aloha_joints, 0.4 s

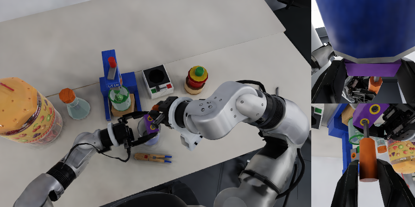R joints -84 -75 31 -23 -15 -57 70, 258 -80 227, 54 38 -75, -49 87 9, 19. L joints -67 43 -83 16 111 39 44, 256 -66 146, -6 -99 10, 99 -4 12, 52. Camera 90 -20 680, 37 -14 -92, -35 -94 0
[-1.166, 0.746, -1.457, 0.286, 1.936, 0.686, 0.770, 0.64, -1.469, -1.305, 0.541, -0.409, -0.256, -0.987, 1.228, 0.23]

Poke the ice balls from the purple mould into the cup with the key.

[-1.166, 0.744, -1.457, 0.289, 1.935, 0.685, 0.776, 0.49, -1.432, -1.295, 0.533, -0.425, -0.299, -0.976, 1.211, 0.00]
